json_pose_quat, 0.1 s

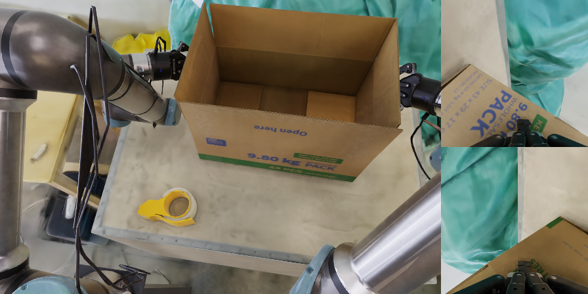R 635 -318 154, 60 63 -49, -65 3 -76, 0. L 661 150 153, 40 -86 -32, 58 -3 81, 0. Camera 86 -29 889, 39 13 -91, 14 -99 -8
{"right": {"position": [0.635, -0.318, 0.154], "rotation": [0.501, -0.694, 0.514, -0.062], "gripper": 0.000}, "left": {"position": [0.661, 0.150, 0.153], "rotation": [0.580, 0.718, 0.382, -0.028], "gripper": 0.000}}

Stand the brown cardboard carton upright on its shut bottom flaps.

{"right": {"position": [0.623, -0.314, 0.151], "rotation": [0.520, -0.691, 0.496, -0.080]}, "left": {"position": [0.649, 0.145, 0.151], "rotation": [0.595, 0.718, 0.360, -0.009]}}
